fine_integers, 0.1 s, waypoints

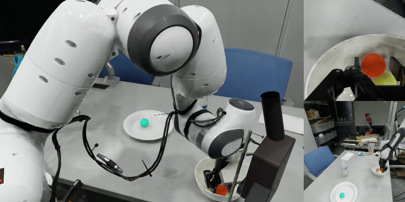R 473 -270 38, -1 2 -100, -67 74 2, 52. Camera -172 -401 780, 72 45 -53, 53 -85 0
47350,-26989,3848,11227,-29304,-307,5245

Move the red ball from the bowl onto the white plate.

47512,-27070,3343,11242,-29345,-93,5212
